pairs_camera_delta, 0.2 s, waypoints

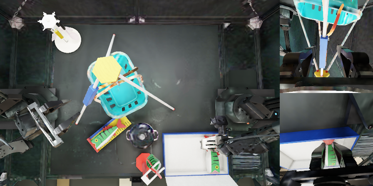R 328 234 848, -1 21 98, 100 -2 2, 19. L -219 49 598, 76 -52 38, -61 -78 15, 44. Camera 888, 1 -9 -100

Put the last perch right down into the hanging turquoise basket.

R: position x=+7 y=-11 z=-11 rotation rx=+2.5 ry=+0.9 rz=-1.0 grip=-14 | L: position x=+0 y=+0 z=+0 rotation rx=+0.0 ry=-0.1 rz=+0.0 grip=+1
